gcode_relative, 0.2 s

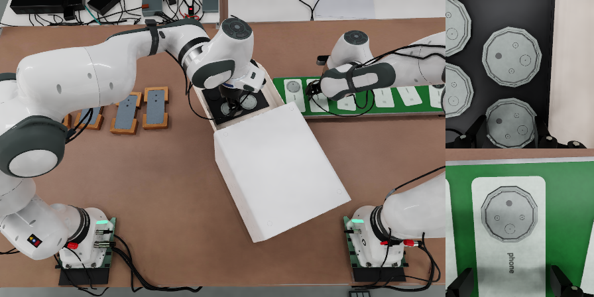R 514 -392 57, 1 0 -100, 1 -100 0, 83. L 378 -8 235, -2 4 -100, -92 -39 0, 53. Camera -76 3 1047, 35 2 -94, -1 -100 -2

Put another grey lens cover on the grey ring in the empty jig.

T1 G91 G1 X1.6 Y-20.1 Z9.2 A0.0 B0.1 C-1.8 S83.8
T2 G91 G1 X-0.1 Y0.0 Z16.8 A0.1 B-0.1 C0.1 S44.1
